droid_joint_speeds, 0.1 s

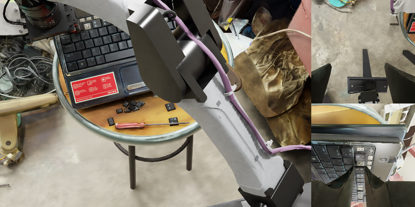R joints 41 135 125 -64 15 -54, 426 44 108, 38 -2 -93, 93 6 38, 15. L joints 12 86 110 -87 5 9, 277 280 317, 47 2 -88, 3 -100 0, 87. Camera -120 4 713, 48 -12 -87, -23 -97 0

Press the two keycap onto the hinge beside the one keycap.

[-0.02, 0.01, -0.09, 0.09, -0.01, 0.00, 0.91, 0.00, 0.00, 0.00, 0.00, 0.00, 0.00, 0.00]
